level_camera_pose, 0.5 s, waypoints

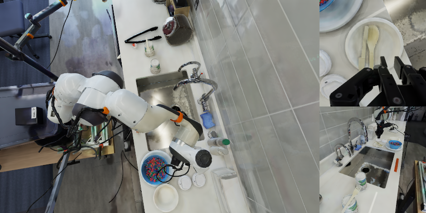R 170 948 -52, 0 100 1, 29 -1 96, 20. Camera 1244, 0 97 25, 100 0 0
R543737237500600501529499596020

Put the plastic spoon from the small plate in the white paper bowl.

R548741231500600500534500594020
